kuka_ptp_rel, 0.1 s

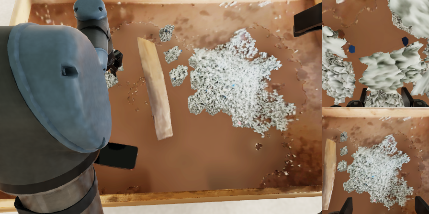R joints -71 -54 -112 -77 81 15, 380 -307 433, 49 0 -87, 1 -100 1, 88. L joints -89 -117 -108 -44 90 -42, 573 130 10, 0 1 -100, 68 -73 0, 51. Camera 67 6 767, 46 -6 -89, -7 -100 3

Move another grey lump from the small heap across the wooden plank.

L: PTP_REL {A1 0.04, A2 0.19, A3 -0.25, A4 0.21, A5 -0.02, A6 0.03}
L: GRIP(10.9)
